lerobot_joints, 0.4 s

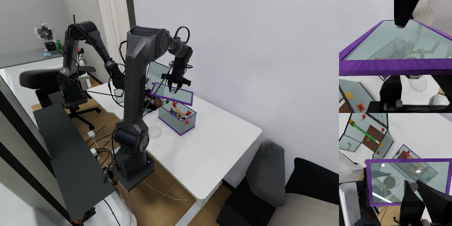R joints 17 108 -79 18 56 -26, 364 -119 246, 7 30 -95, 59 -78 -20, 22. L joints -51 119 -46 -1 -36 3, 285 -72 173, 50 -67 -54, -80 -60 -1, 74. Camera -149 -625 653, 55 57 -61, 72 -69 0
{"right_j1.pos": 17.1, "right_j2.pos": 108.4, "right_j3.pos": -78.7, "right_j4.pos": 18.5, "right_j5.pos": 55.6, "right_j6.pos": -26.4, "right_grip.pos": 22, "left_j1.pos": -50.9, "left_j2.pos": 119.4, "left_j3.pos": -45.7, "left_j4.pos": -0.9, "left_j5.pos": -36.3, "left_j6.pos": 2.6, "left_grip.pos": 74}

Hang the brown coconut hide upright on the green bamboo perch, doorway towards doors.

{"right_j1.pos": 17.1, "right_j2.pos": 108.4, "right_j3.pos": -78.7, "right_j4.pos": 18.5, "right_j5.pos": 55.6, "right_j6.pos": -26.4, "right_grip.pos": 0, "left_j1.pos": -50.4, "left_j2.pos": 119.2, "left_j3.pos": -46.5, "left_j4.pos": -0.9, "left_j5.pos": -35.4, "left_j6.pos": 2.5, "left_grip.pos": 75}
